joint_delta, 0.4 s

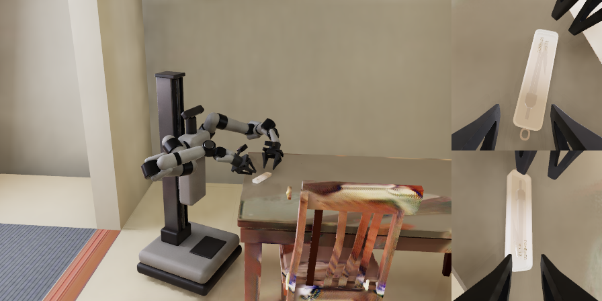R joints 30 100 87 -149 71 38 -36, 450 -114 794, 58 52 -63, 79 -18 58, 27. L joints -54 43 -30 -120 31 54 -65, 497 -9 791, 3 -70 -71, -100 -2 -2, 47. Torso joints 280. Base. Camera 1161 -1777 1565, -43 83 -34, 89 46 0

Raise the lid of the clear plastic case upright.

R535506525500495498511501 L509500496496500500506499 B500500500
